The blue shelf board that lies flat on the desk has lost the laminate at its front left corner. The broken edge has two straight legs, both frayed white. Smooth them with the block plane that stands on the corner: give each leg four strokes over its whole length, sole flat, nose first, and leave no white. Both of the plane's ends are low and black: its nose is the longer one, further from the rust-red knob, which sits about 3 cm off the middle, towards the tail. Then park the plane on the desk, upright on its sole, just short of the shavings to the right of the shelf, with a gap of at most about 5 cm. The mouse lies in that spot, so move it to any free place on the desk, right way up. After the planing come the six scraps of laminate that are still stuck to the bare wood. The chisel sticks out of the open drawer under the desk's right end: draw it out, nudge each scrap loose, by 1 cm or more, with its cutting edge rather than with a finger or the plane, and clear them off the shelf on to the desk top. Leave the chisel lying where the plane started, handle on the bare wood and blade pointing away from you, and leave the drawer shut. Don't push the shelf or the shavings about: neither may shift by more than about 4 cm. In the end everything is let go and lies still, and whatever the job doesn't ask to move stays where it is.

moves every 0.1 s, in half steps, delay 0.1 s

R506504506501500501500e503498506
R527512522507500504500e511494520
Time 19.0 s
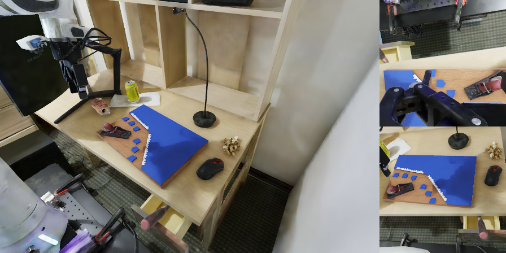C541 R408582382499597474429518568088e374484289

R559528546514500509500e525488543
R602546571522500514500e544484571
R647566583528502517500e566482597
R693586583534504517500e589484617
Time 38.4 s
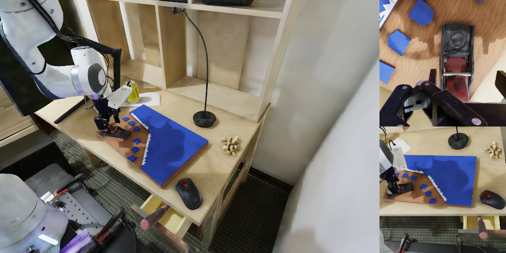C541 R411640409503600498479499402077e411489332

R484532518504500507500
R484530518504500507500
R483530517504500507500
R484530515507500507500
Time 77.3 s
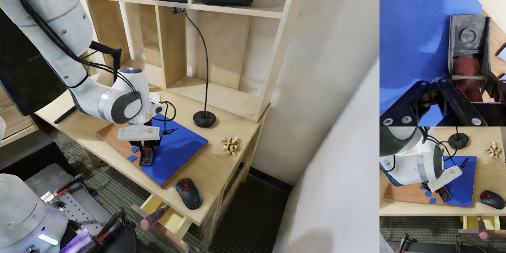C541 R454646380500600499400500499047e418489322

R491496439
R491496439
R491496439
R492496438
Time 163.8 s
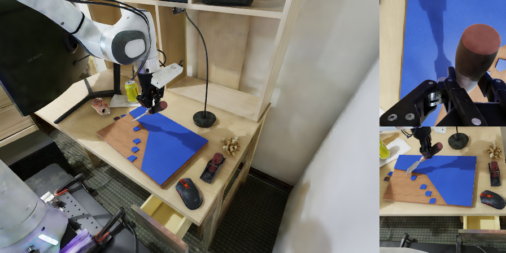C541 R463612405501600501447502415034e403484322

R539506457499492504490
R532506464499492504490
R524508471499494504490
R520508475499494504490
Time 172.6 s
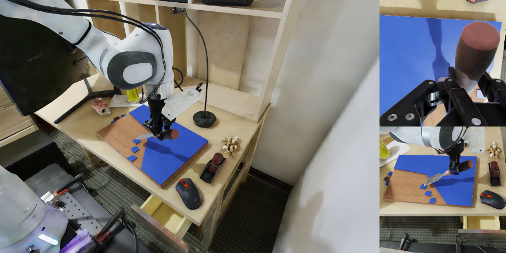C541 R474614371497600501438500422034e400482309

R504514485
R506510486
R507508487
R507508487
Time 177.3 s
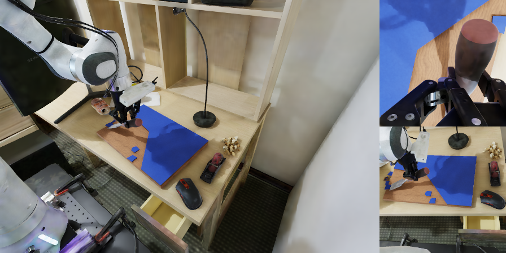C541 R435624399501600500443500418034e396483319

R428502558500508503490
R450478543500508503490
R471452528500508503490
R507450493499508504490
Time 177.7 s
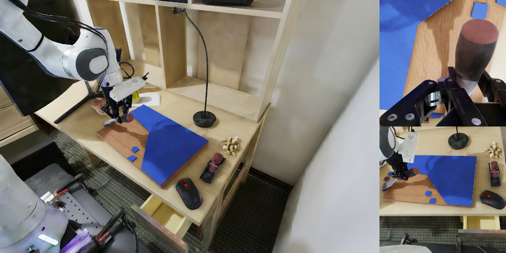C541 R426622407501600502443502418034e395483319

R532456461499510504490
R545464440499510504490
R555472424497506506490
R555478416497504506490
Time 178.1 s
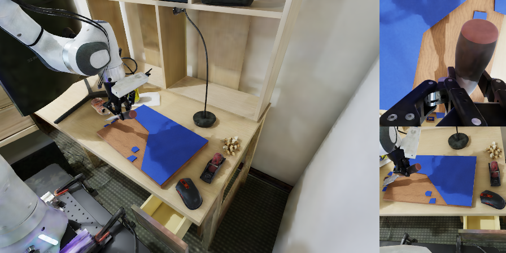C541 R432618404502600502441502419034e394482316

R549478419497504506490
R549482419
R548482417
R546484421
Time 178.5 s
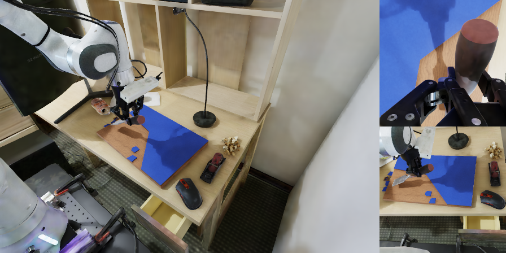C541 R443617393501600501439501421034e394482311

R549486419
R552486419
R549488422
R551488420500502503490
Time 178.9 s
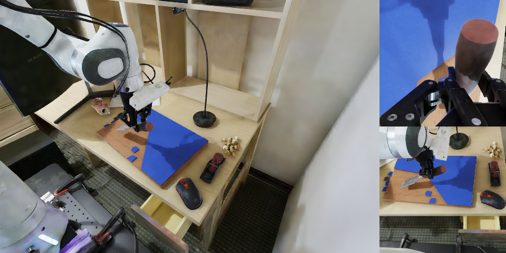C541 R453616382501600501439501421034e393481307

R551488420
R549486424
R551490423
R552492424
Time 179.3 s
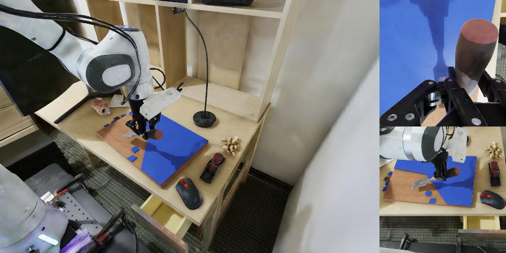C541 R462616372501600501438502422034e394481304

R549496427
R546496433497500503490
R539496443
R533496454
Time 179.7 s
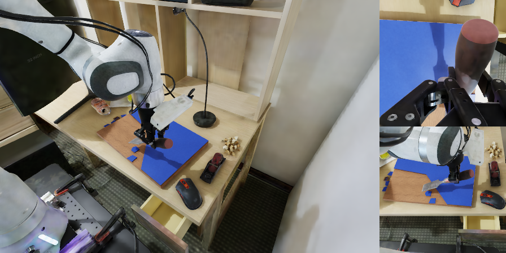C541 R471616361501600501437501422034e395481302

R529498464
R524498471
R523498478499502504490
R521498482
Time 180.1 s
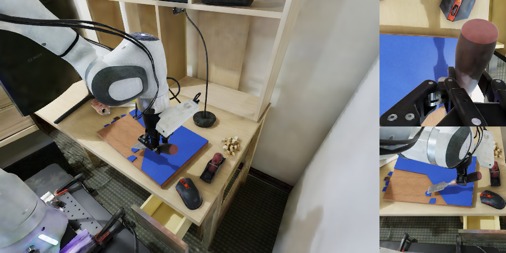C541 R474616356501600501437502422034e395481302

R516504488
R511510492
R507516496
R507518499
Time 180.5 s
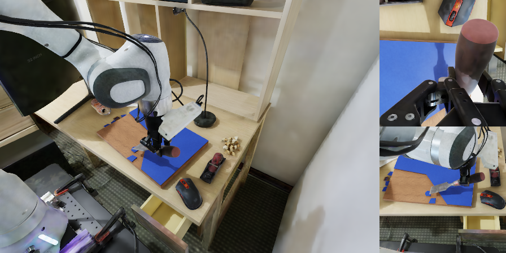C541 R475617354500600501437501422034e396481302

R508514500
R508508503
R508504503
R510500504
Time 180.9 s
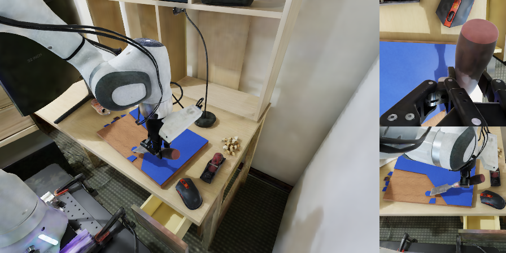C541 R475619354500600500437500422034e397481303

R510500504
R508500503
R507500504
R503502506
R498502507
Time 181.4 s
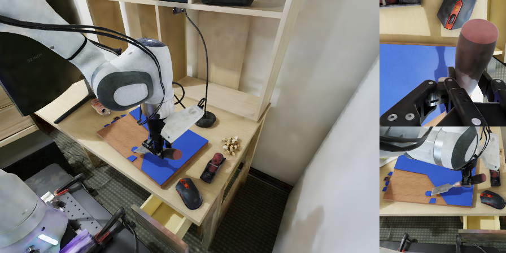C541 R477619354500600500437500422034e398482304

R496502507
R496500504
R496498501
hold
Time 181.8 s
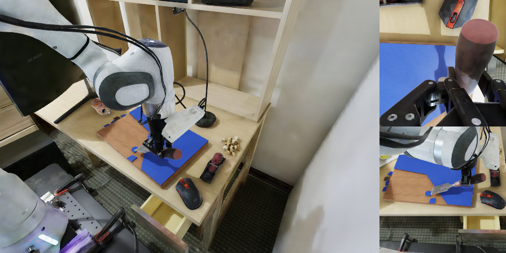C541 R477619355499600500437500422034e398482304

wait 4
R500504497497500494490
R501508496492500489490
R501514496492500489490
R500522497493500490490
R500528497496502493490
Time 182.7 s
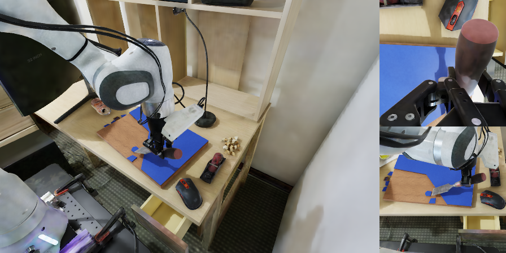C541 R477619354501600498438499421034e399482305

R501534496497504494490
R501532496497504494490
R503528497497504494490
R499520501499504493490
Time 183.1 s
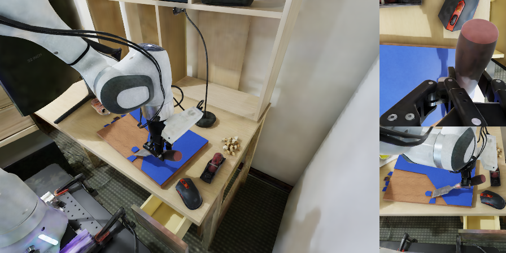C541 R477622354502600497438499421034e400482306

R496514504499504493490
R489510508500504494490
R484508510500504494490
R477506517500504494490
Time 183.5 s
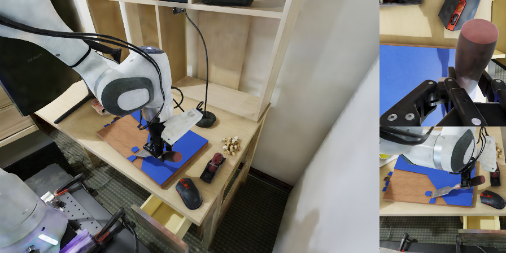C541 R476623355502600497438499421034e401482308

R469504522500504494490
R454504533500502494490
R444504540500502494490
R433504546500502494490
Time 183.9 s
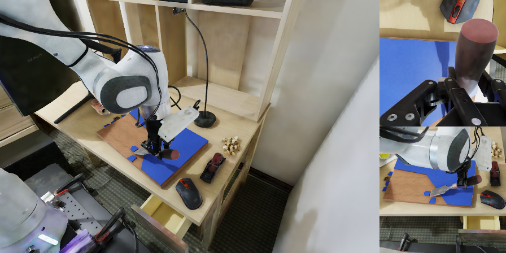C541 R473624359502600497438499421034e400482308

R430502546500504494490
R431500544500504494490
R433498543500504494490
R433498543500504494490
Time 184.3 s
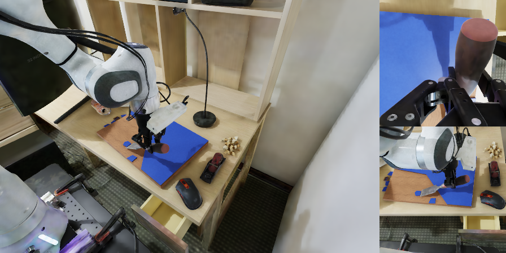C541 R463625367502600496439498421034e398482309

R433498540501504496490
R433498540501506496490
R433498540501506496490
R431498541501506496490
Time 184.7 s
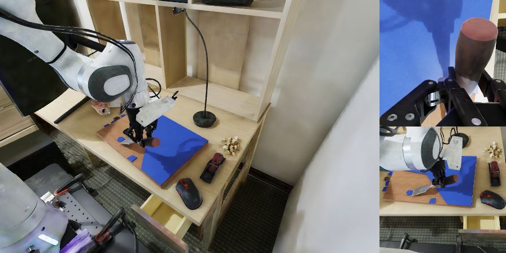C541 R455625374503600496439498421034e396482310

R431498541503506497490
R430498540503506497490
R432498539503506497490
R433498540503506497490
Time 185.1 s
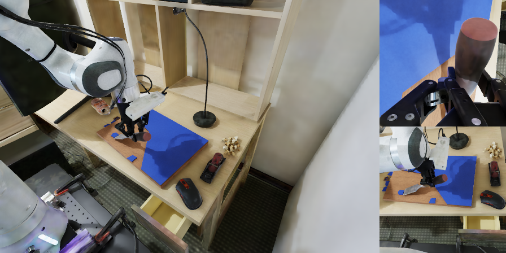C541 R447625380503600496439499421034e395482310

R433498540501506499490
R434498541500506497490
R436498543500506497490
R437498544500506497490
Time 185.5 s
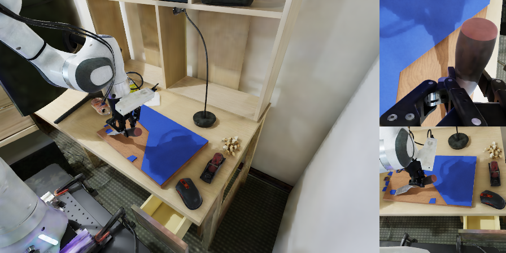C541 R438624387503600497439499421034e394482311

R439500546500506497490
R440502547499506499490
R440504547499506499490
R438508549497506500490
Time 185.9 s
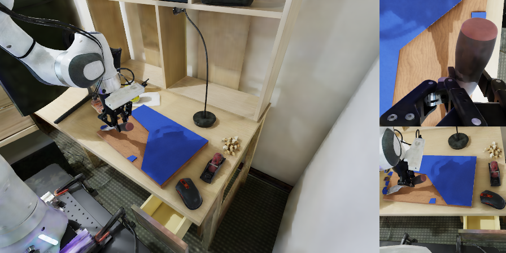C541 R429624393504600498439501420034e392482313

R438510549497506500490
R457484533497508500490
R476456518497508500490
R513454485497508500490
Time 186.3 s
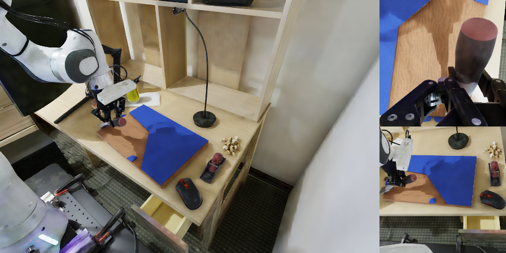C541 R421623400504600498439501420034e392482315

R540460455499508499490
R552472436
R562480420
R564486410
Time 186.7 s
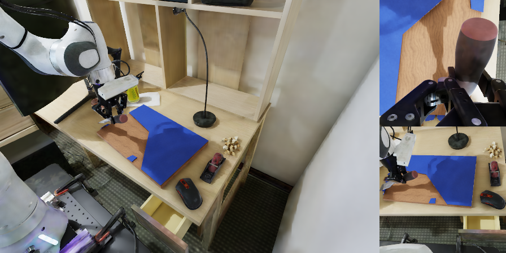C541 R425618397503600497437500422034e391481311

R561486413
R561488410
R564490410
R561492413
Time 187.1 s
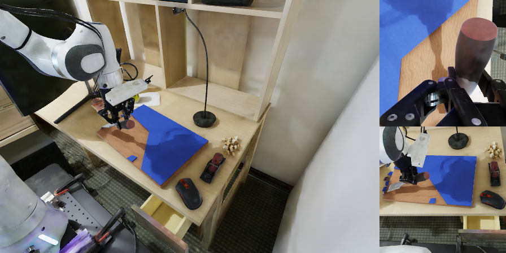C541 R436617386502600497436499423034e390481304

R562494412499500496490
R564494410
R559494415
R561494413
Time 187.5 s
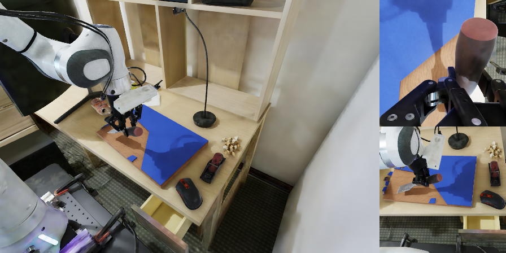C541 R445616376502600497435499424034e389481300

R562494412497500494490
R558494416
R559494415
R559494415
